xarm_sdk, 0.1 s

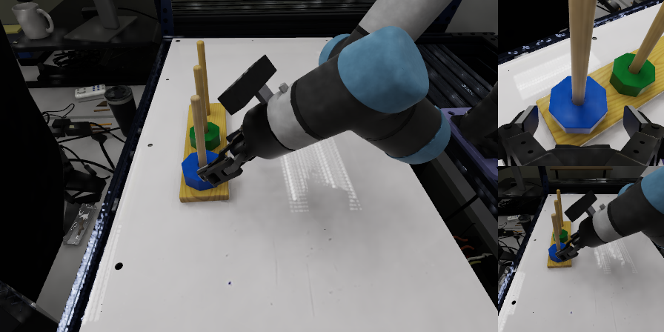R 608 124 79, 61 -36 -71, -50 -86 0, 83. Camera 579 467 411, -4 -69 -72, -100 6 0
arm.set_servo_cartesian([608.2, 124.3, 79.0, 179.8, -45.0, -30.2])
arm.set_gripper_position(827)

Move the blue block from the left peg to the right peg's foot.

arm.set_servo_cartesian([610.3, 128.1, 75.3, 180.1, -45.1, -30.8])
arm.set_gripper_position(828)
